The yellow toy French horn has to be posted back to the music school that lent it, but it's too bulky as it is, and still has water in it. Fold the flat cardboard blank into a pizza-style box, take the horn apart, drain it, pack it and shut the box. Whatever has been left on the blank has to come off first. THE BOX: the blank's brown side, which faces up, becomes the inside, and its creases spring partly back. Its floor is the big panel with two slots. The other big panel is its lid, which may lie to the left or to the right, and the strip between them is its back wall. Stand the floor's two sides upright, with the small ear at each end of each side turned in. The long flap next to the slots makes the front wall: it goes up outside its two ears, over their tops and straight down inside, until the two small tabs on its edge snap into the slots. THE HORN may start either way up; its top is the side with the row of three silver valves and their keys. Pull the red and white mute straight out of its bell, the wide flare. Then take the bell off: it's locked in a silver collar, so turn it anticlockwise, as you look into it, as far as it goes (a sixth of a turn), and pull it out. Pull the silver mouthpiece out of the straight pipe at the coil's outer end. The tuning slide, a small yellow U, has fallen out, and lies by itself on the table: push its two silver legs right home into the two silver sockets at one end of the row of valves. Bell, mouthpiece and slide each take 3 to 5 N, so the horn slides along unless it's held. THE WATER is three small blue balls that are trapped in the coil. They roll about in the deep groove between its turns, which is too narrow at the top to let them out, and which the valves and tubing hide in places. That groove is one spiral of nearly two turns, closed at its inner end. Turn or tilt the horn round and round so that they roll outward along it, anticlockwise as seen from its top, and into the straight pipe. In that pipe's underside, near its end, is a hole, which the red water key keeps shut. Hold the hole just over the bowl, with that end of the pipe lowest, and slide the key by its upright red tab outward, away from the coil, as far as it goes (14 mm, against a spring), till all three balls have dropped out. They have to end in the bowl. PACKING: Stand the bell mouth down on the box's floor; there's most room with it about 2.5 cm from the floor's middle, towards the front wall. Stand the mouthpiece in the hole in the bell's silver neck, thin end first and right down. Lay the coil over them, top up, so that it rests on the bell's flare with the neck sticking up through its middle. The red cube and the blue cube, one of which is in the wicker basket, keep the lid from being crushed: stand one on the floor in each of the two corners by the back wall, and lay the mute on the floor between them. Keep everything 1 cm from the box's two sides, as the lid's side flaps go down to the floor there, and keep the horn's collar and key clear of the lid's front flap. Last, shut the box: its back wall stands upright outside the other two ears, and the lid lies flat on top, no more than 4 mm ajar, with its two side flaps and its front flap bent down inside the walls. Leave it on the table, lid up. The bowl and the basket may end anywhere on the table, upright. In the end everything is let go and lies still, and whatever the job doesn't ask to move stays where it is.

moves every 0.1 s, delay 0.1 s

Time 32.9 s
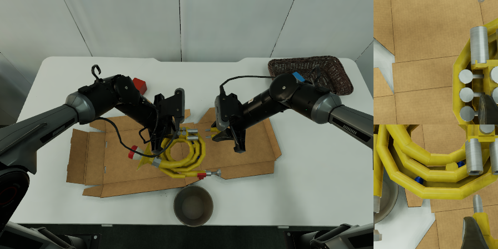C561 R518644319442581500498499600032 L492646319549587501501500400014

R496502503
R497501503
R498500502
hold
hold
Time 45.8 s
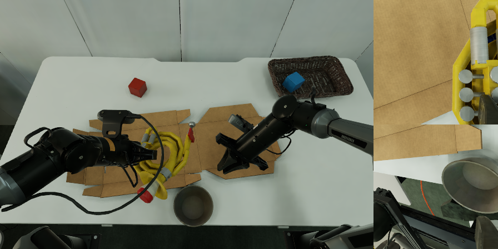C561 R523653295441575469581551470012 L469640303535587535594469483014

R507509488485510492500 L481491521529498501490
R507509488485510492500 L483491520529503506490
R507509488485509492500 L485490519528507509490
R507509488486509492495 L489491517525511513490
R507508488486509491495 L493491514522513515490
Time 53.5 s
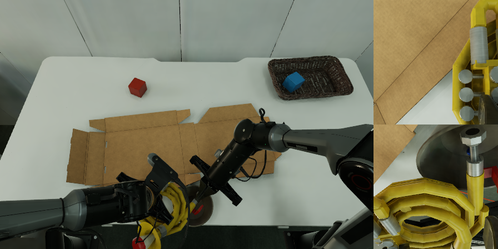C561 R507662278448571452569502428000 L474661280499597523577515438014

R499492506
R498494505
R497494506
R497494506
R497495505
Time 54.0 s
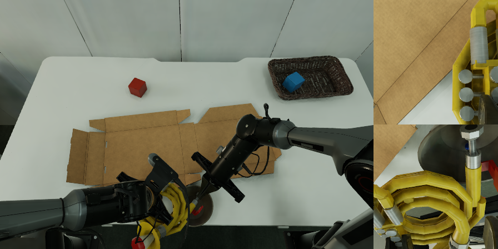C561 R508660279448571452569502428000 L474661280499597523576515437014

R499497503
hold
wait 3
R497512495
R494524490
R493533486
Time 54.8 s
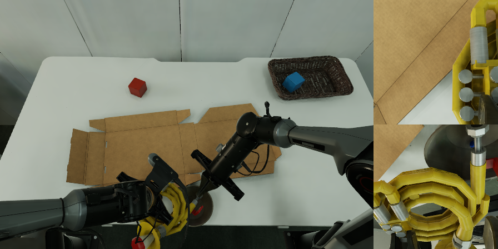C561 R507660280448571453569503428000 L474661280499597523576515437014

R492536485500502499500
R494527489
R494520492
R494516493
R500514491
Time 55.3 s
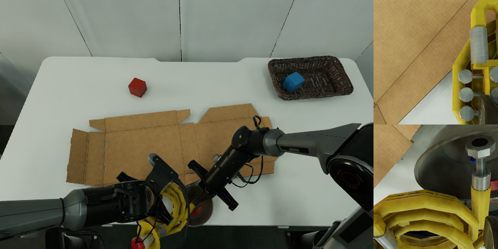C561 R505668276447571454569504427000 L474661280499597523576515437014

R506512489
R509510489
R509509490
R508507493
R509506492
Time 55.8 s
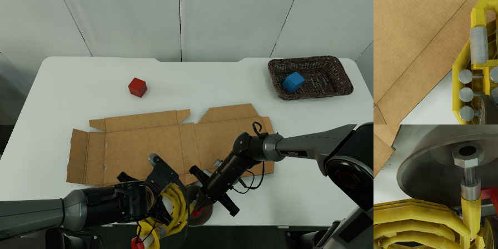C561 R506671273447571453568503427000 L474661280499597523575516436014

R510506490
R511507489
R510507489
R509506491
R508506492498499498500
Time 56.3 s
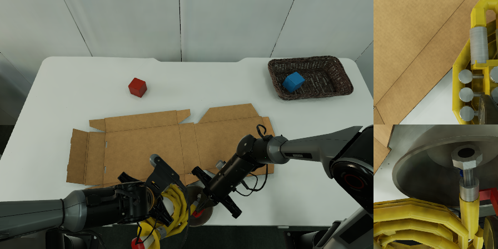C561 R507671272445571455568506426000 L475661280500597523575515435014

R507506492498499498500
R507506491498499498500
R506506491498498498500
R505506492498499498500
R504505494
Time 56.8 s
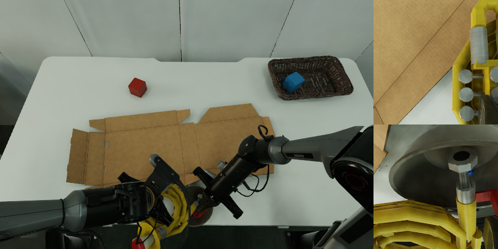C561 R508671272445571455567505426000 L475661280500597522575515435014

R504504494
R504504494
R503503494
R498502499
R493501504
R488500508
R484499509
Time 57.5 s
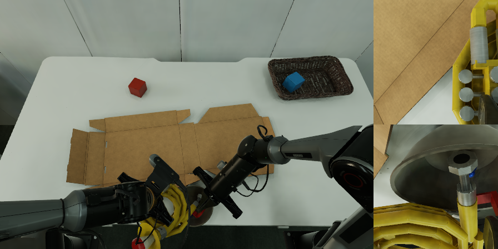C561 R507671273446571456566504425000 L474661280500597522576515436014

R489490509
R495482510
R503471511
R507462515
R519466520501500501500 L501487500
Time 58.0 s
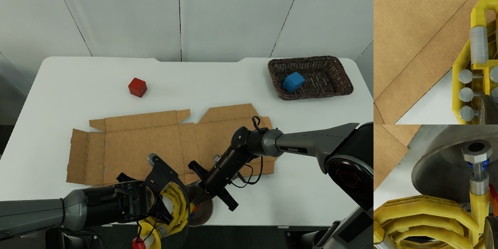C561 R506669276448572453568502427000 L474661280499597522577515438014

R527474524504502501500 L500475499
R522483522504502501500 L501474499
R525490520505502501500 L493481503501500498490
R531494519505502501500 L483489506501497498490
R536495520506503501500 L477493508501495497490
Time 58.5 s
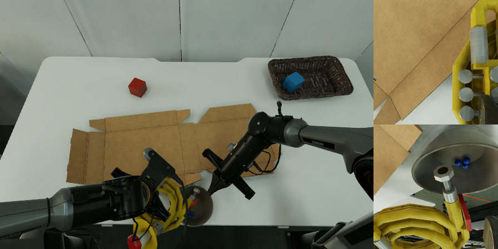C561 R517661282448573455567501426000 L471654282498597524578517440014

R524495516505502501500 L469499510501494498490
R510495510504501502500 L465502512502494498490
R501495507503500502500 L465504513502495498490
R498494506503500502500 L478503510502498498490
R498494507 L485502509503499497490
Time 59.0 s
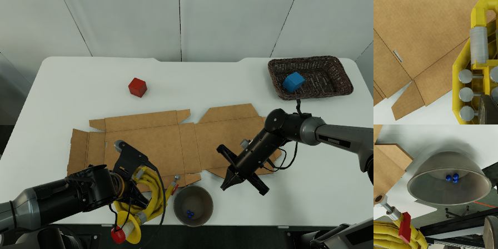C561 R525661285448574457566503425000 L457654286495597525586517452014

R498494507 L488501509503500497490
R498495507 L488501509503499497490
R498496506 L489501508502500498490
R498497505 L492500506502501498490
R498498503 L495500505502502498490
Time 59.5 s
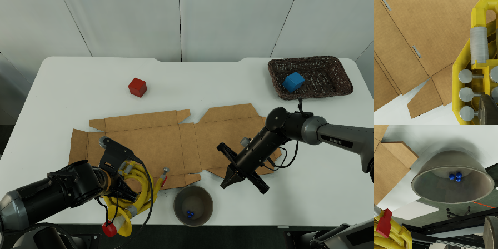C561 R524660286447574459566505425000 L450655289495596527589516458014

L497500504502502498490
L498500504502502498490
L498500504502502498490
L498500504502502498490
L501500503502503498490
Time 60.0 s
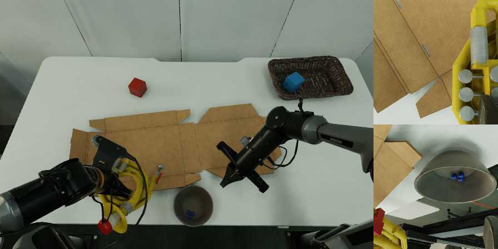C561 R524660287447574459566506425000 L446655291495596528590517461014

L503499502501504498490
L505499502501504498490
L506499502501504498490
L507499501501504497490
L507499501501503497490
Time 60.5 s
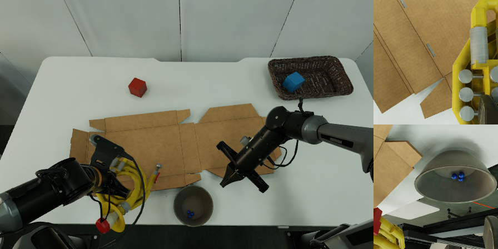C561 R524660287447574459566506425000 L445656291494596529590517461014

L506499500501503498490
L504500499
hold
hold
hold
hold
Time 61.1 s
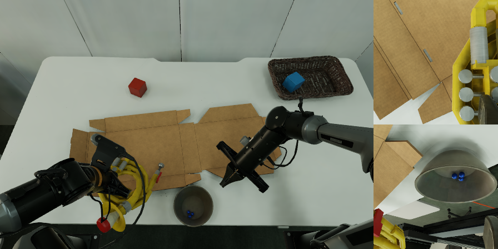C561 R524660287447574459566506425000 L446655292497595530590516459014

hold
hold
hold
R508503506504498501514 L488500510501498499490
R516506511508496501506 L477499520502496498490
R523508516511494502500 L468498527502496498490
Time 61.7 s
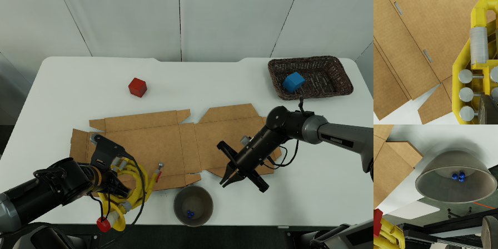C561 R525660287446574460566508425005 L445655293498595530590515460014

R521508512510494501500 L475498522502498499490
R522509513511493500505 L475498523502498499490
R524511514512493500505 L474498526503497498490
R527512517514493500500 L469497532503495498490
R522511514511494500500 L476497527503497498490
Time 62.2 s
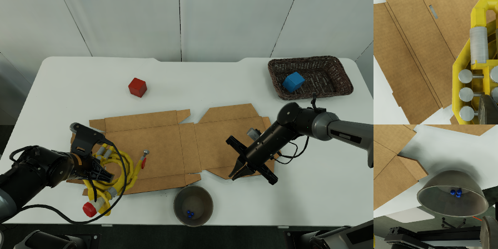C561 R532662293446577466571520432004 L433655301498595532593513466014

R523511513511494500500 L476496528503497498490
R524512513512493500500 L472497529503496498490
R528513515513492500500 L468497532503496498490
R523512511510494500500 L475497526503497498490
R523512511510494500506 L473499526501496497490
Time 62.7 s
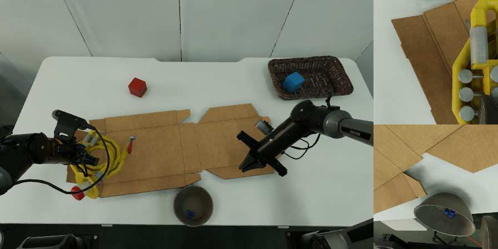C561 R540664300446580474575532442004 L422655311499594535595512471014

R524513513511493500506 L469501526500494496490
R527515514512492500500 L464503528500493495490
R522514510509493499500 L473502522500495496490
R522514511510494499500 L471503519501495496490
R524514513511493499500 L466503518501494495490
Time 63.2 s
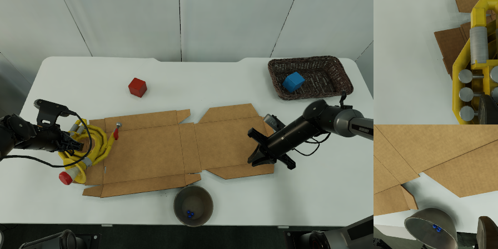C561 R548666305446582482578541453010 L410656320501593536597507477014

R528515517512492500500 L460504520501493495490
R522512513509494500500 L470503516501495496490
R522512514510494500506 L470504512501495496490
R523512515511493500506 L467505510502495495490
R527513518513493500500 L460506511502494495490
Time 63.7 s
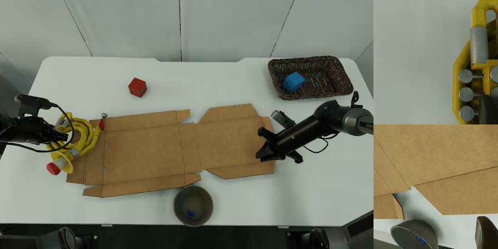C561 R555669310445583488580548464012 L398657326502593538599505484014

R521511515511495500500 L469504509502496496490
R521511515511495500500 L469504507503496496490
R522511516511494501500 L466505505503495495490
R526512519513493501500 L460506505504494495490
R521510515510495500500 L469504505503496496490
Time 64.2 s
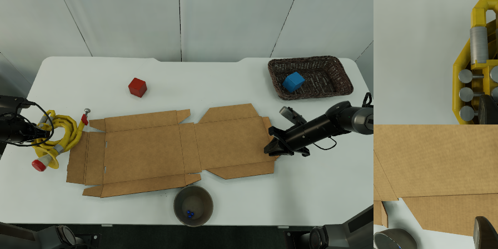C561 R564672317443582496581555480015 L382660329502591542600501492014

R521510515510494500506 L470505503504496497490
R523511516511494501506 L467508501504496497490
R527513518513493501500 L461510500505495497490
R519510512510495501500 L472507500504496497490
R520510513510494501500 L480516500503497498490
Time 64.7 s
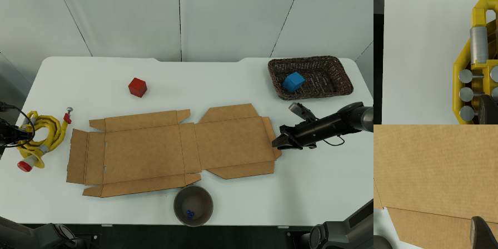C561 R572675323442581503581558493020 L368663329500589546600501497014

R522510515511493501500 L486525501503498498490
R524511516512493501500 L487531501502498498490
R516508510508494502500 L490523499502498498490
R508506504504496502500 L495520498501498497490
R502504500 L500518499501499497490
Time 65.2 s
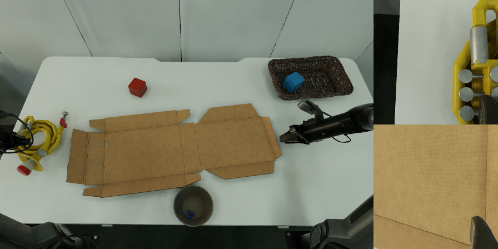C561 R581677330440579511580559509020 L361672329498587549600502500014

R500503498 L503519499501499496490
R500503498 L504518499500499496490
R500503498 L504515499500499496490
R500503498 L504513499501499497490
R500502499 L505512499501500497490
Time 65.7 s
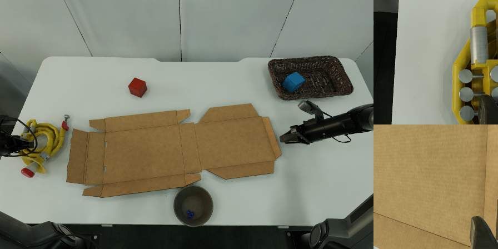C561 R581678330439579511579560510020 L360678329498587549600502501014

L505512499501500497490
L506512499500500496490
L506509499500500496490
L506506499500500496490
L506506499500500496490
